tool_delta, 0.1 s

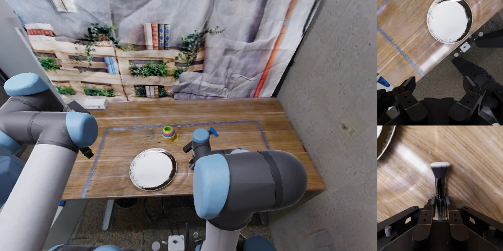R 46 912 490, 0 100 0, 75 0 67, 15. L -388 546 372, 3 100 3, 78 0 -63, 85. Camera 940, -1 75 66, 100 1 0

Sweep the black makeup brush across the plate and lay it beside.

R500500501500500500489
